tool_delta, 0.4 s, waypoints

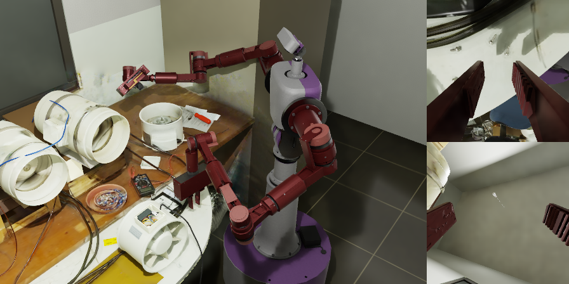R -335 839 1720, 29 -53 -80, 69 -46 56, 92. L -78 1215 1333, 1 100 0, 73 -1 68, 28. Camera 1235, 0 56 83, 100 0 0

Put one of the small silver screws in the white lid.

R500500500500500500500 L504510494500500498501
